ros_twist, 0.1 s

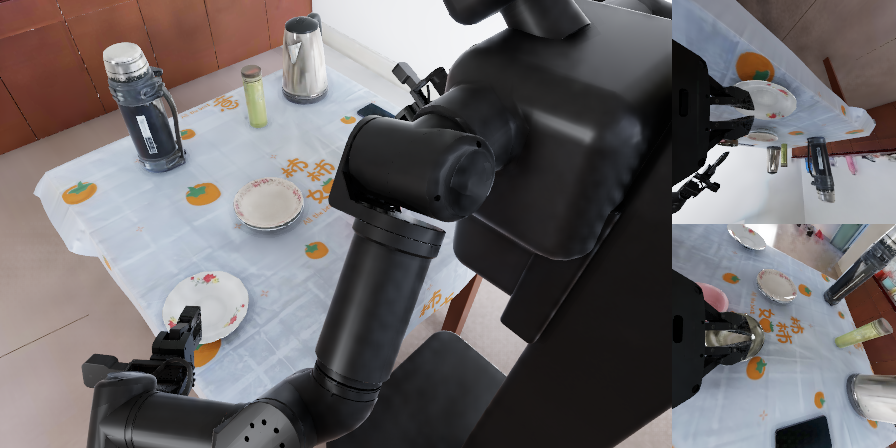R 448 -204 107, 46 40 -79, 14 -91 -38, 12. L 340 410 87, 64 -59 -48, 32 -36 87, 12. Camera -212 527 909, 50 -44 -75, -67 -75 0

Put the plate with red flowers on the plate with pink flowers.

right_twist: {linear: {x: -0.044, y: -0.063, z: -0.013}, angular: {x: -0.17, y: 0.00, z: 0.04}}
right_gripper: {position: 0.011}
left_twist: {linear: {x: -0.073, y: 0.069, z: -0.021}, angular: {x: -0.03, y: 0.10, z: 0.09}}
left_gripper: {position: 0.012}
